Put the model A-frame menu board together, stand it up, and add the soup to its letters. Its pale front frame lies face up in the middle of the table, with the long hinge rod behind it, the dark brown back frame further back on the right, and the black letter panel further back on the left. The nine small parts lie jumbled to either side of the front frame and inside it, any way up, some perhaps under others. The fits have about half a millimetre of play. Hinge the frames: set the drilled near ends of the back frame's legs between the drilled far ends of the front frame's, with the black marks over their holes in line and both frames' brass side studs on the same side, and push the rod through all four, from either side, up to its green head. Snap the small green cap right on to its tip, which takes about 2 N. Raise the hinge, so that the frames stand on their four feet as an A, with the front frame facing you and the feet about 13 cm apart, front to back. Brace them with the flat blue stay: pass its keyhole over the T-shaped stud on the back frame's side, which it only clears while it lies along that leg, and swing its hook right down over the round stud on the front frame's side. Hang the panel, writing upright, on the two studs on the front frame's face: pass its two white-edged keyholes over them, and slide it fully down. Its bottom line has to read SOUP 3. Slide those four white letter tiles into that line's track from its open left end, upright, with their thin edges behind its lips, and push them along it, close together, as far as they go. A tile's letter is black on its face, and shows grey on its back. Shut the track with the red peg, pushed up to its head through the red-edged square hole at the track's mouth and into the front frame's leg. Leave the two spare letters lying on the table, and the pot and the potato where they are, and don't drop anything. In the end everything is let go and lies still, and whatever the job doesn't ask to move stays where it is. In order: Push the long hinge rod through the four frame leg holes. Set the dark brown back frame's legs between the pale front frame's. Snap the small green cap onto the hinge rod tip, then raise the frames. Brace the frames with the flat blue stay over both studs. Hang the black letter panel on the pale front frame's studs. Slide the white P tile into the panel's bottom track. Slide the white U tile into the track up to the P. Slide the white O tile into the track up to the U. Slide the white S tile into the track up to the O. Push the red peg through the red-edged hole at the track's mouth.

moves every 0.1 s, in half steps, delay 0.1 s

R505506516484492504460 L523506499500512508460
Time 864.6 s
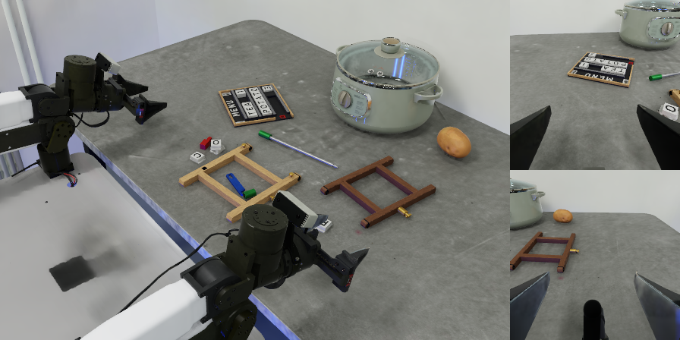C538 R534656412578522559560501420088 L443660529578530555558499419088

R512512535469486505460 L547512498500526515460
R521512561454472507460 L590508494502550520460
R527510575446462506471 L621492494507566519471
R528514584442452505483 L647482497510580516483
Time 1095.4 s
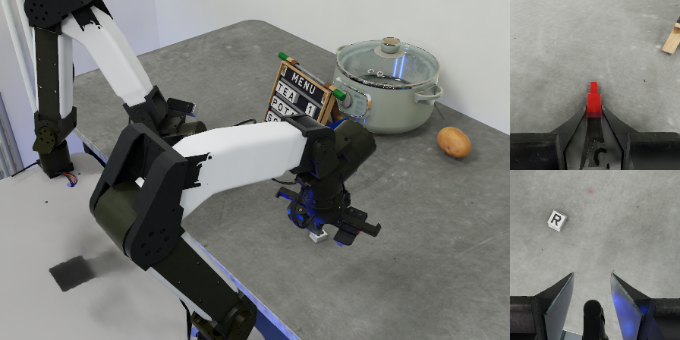C538 R529662415519594528582501442037 L469683513534557575591500459013

L499506497
L499504497
L499504497
L499504497
L499504497
L499504497
L501504498
L501504498
L501504498
L501504498
L501504498
L501482498
L501460498
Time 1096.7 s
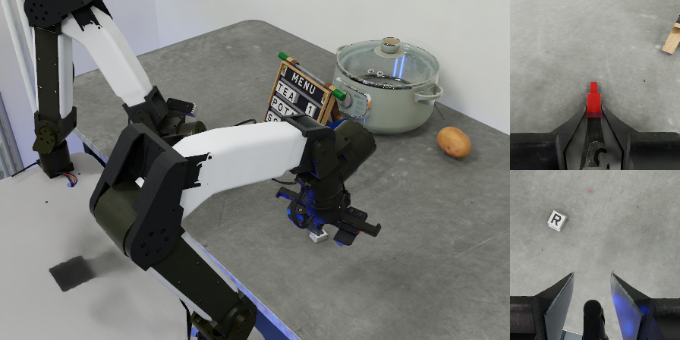C538 R529662415519594528582501442037 L469683513534557575591499459013

L510446501499506504490
L519434512503508503490
L536436519502518507490
L545444522499526510490
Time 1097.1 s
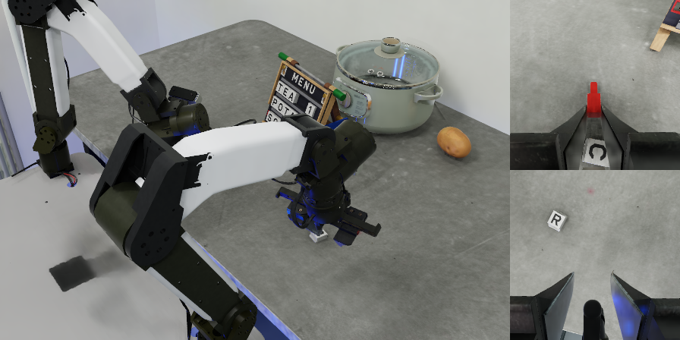C538 R529662415519594528582501442037 L471677511535566566588500453013

L552450522499530510490
L556452522500532508490
L556452522500532506490
L556452523498532506490
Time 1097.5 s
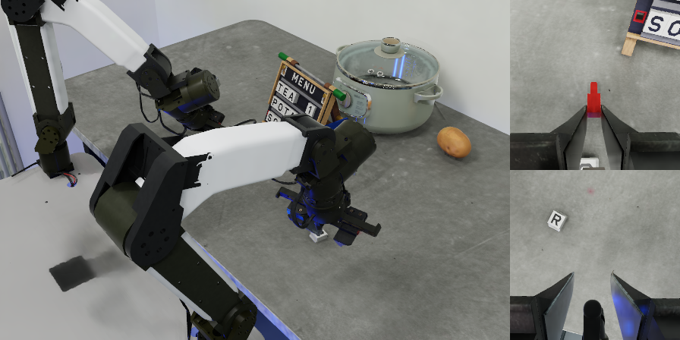C538 R529662415519594528582501442037 L478673512541575553578502438013

L553452525498532506490
L551454524500530506490
L533468521505518504490
L528476523506514502490
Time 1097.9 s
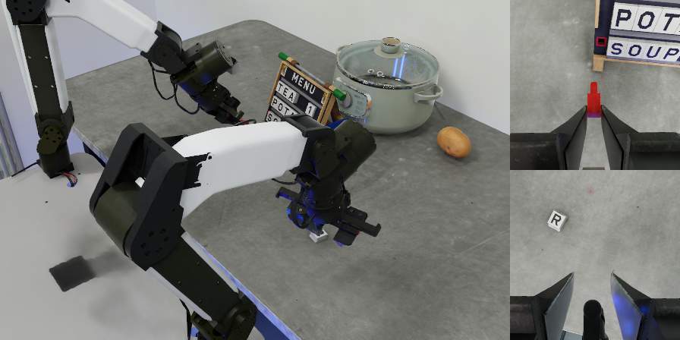C538 R529662415519594528582501442037 L489667513548581534560498420013

L530478526506514502490
L530476526506510500490
L525480529511502499490
L521486527511496497490
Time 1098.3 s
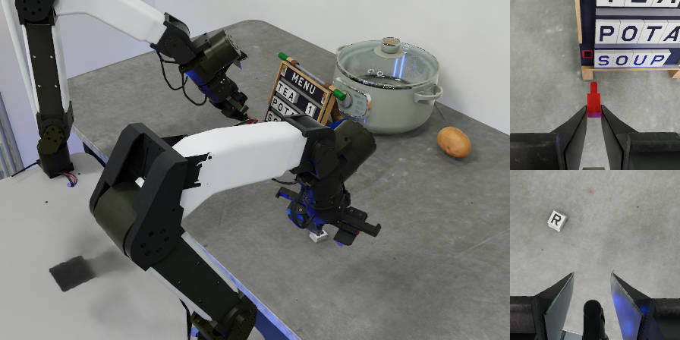C538 R529662415519594528582501442037 L493666514549584525551496414013

L520488529512494495490
L522486532512492495490
L520482529514492494490
L518482529514492494490
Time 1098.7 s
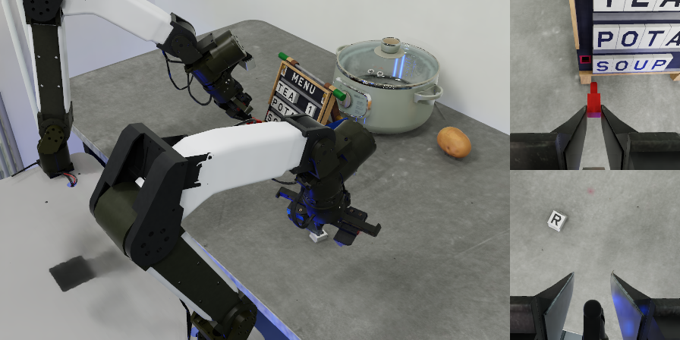C538 R529662415519594528582501442037 L495667515548584524550496414013

L520484531514492494490
L518484531514492496490
L515482528512492495490
L511480524512492495490
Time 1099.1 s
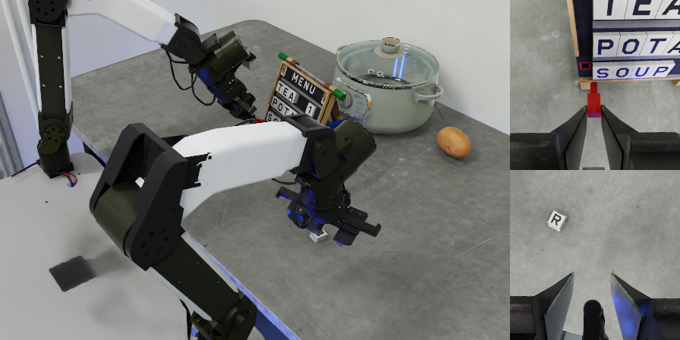C538 R529662415519594528582501442037 L497668516548584524550496414013

L509482526512492495490
L507484525514492496490
L507484523514492496490
L507484523514492496490
L507482523514492496490
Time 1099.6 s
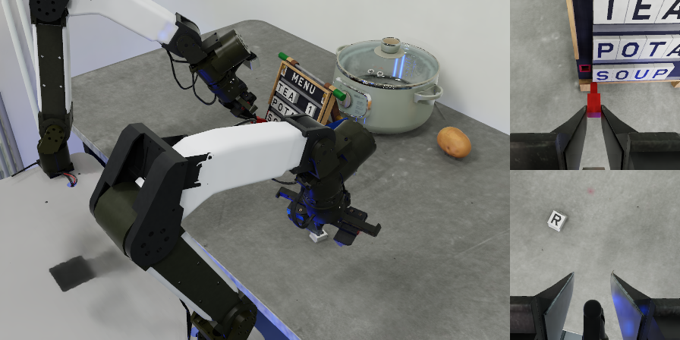C538 R529662415519594528582501442037 L497667516549584524550496414013

L506484521512492495490
L505488518509494497490
L505490512505496497490
L501496504
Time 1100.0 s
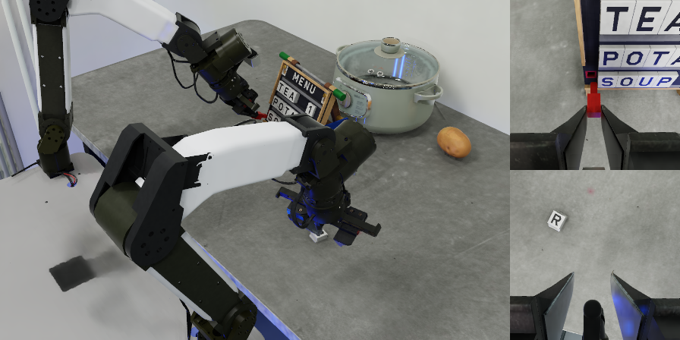C538 R529662415519594528582501442037 L498666519549582530553499415013

hold
L498504499
L498504499
L498502499
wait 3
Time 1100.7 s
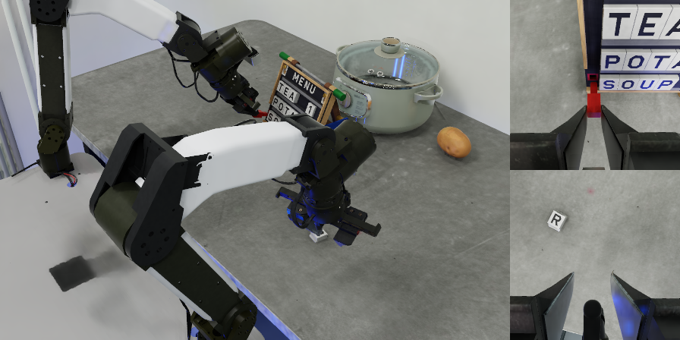C538 R529662415519594528582501442037 L498665519549582530553500415013

hold
L502500501
L503500503
L503500503500502500490
L505500504
L506500502499504502490
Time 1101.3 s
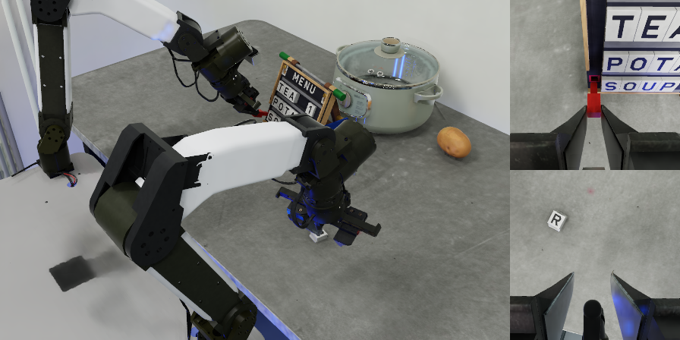C538 R529662415519594528582501442037 L498665520549582530553500415013

L506500502
L504500501
hold
hold
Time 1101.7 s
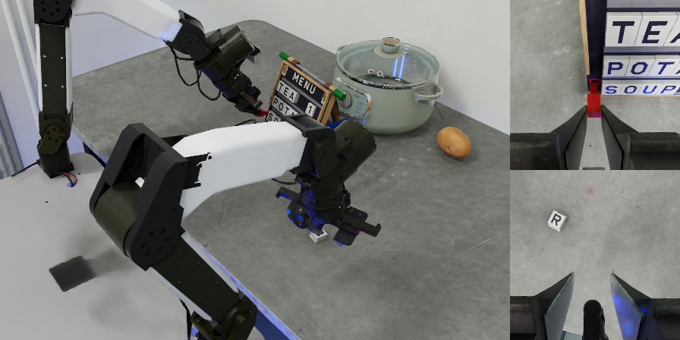C538 R529662415519594528582501442037 L499665520549582530552500415013

hold
L504502499
L506502502
L504504501
L502504501
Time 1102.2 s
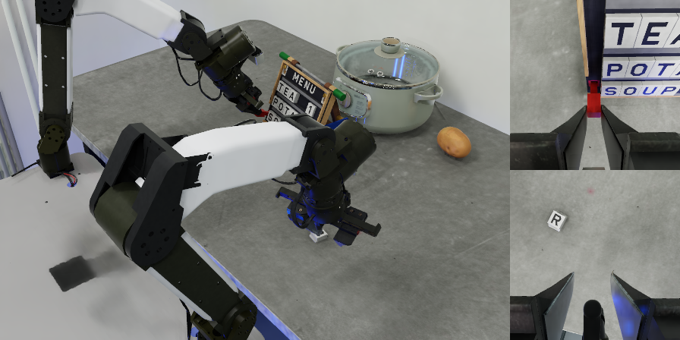C538 R529662415519594528582501442037 L500666521548582530552500415013

L502504501
L502506501
L502504501
L504502501
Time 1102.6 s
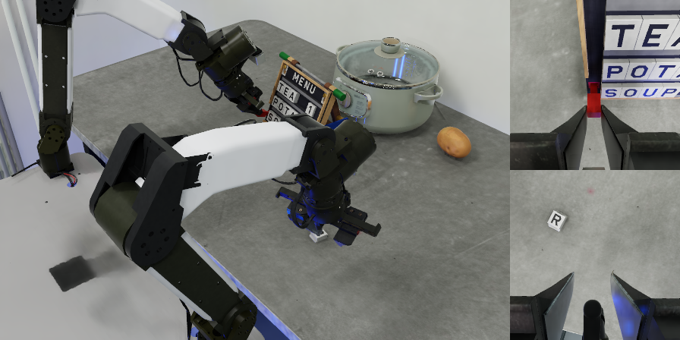C538 R529662415519594528582501442037 L500666521549582530552500415013

hold
hold
hold
hold
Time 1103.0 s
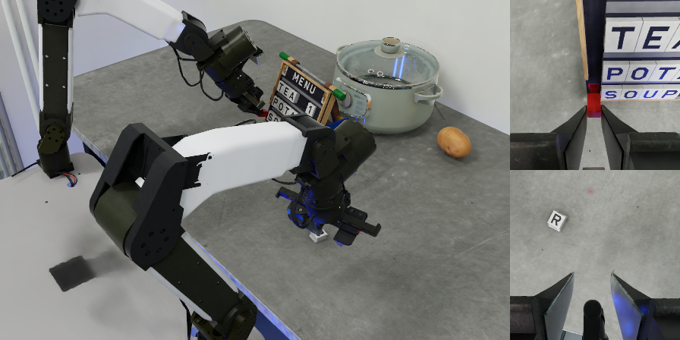C538 R529662415519594528582501442037 L501666521549582530552500415013

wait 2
L502502501
L505502504
L507502504
L509504505
L509504505
L511504505
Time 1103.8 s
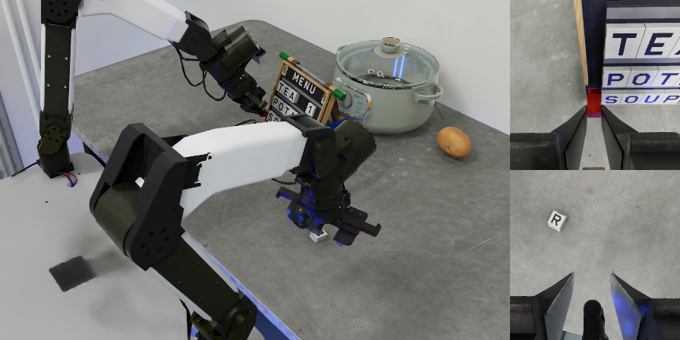C538 R529662415519594528582501442037 L502667522549582529552500415013

L509504505
L505502504
hold
hold
